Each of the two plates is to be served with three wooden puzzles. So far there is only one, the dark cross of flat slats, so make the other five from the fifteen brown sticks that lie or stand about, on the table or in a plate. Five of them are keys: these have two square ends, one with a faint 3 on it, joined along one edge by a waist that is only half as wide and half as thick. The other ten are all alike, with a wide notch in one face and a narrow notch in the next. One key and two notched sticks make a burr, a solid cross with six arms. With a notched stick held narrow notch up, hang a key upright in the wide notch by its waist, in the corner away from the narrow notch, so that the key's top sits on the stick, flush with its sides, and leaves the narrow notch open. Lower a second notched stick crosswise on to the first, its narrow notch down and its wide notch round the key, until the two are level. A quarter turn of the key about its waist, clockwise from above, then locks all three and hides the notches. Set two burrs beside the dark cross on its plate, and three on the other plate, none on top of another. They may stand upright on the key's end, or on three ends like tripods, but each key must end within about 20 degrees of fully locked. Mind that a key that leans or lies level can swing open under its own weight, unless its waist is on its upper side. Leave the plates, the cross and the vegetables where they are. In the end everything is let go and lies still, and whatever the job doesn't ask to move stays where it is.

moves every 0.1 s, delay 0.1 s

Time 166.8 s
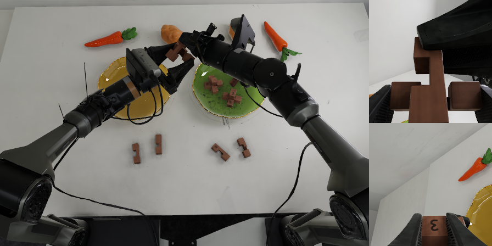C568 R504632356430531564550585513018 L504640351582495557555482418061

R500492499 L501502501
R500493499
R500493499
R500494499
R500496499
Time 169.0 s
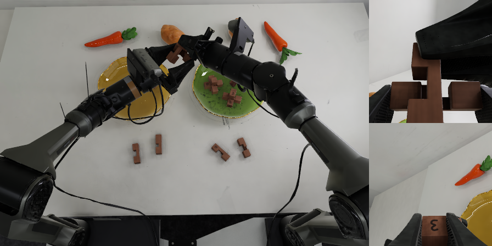C568 R504634356430530565556580523018 L505640352582495557555482418061

R502498498509499487490
R507497500508500489490
R511495502508501490490
R511505504503501494490
R512514506499503497490
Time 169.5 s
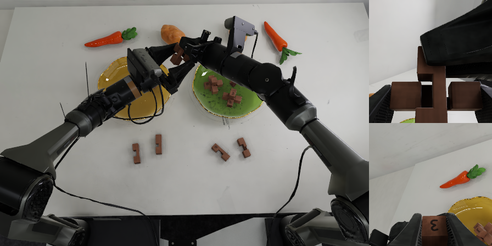C568 R505633355433534567567565534018 L505640351583495556555483418061

R509514509499503499490 L499502501
R506513511498503500490 L499502500
R500511512498501500490 L499502500
R496511514497500500490 L499502500
R497508509 L499502500
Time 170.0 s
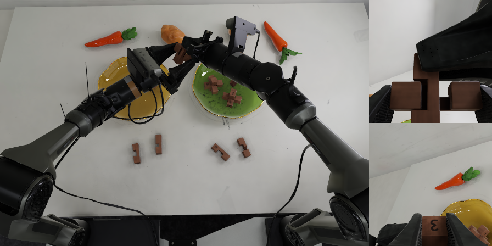C568 R506635357434534567568565534018 L505640352582495556555483418061

R499506504498501500490 L499502500
R501506502 L501501498
R501506502 L501501498
R501506502 L501501498
R501506502 L501501499
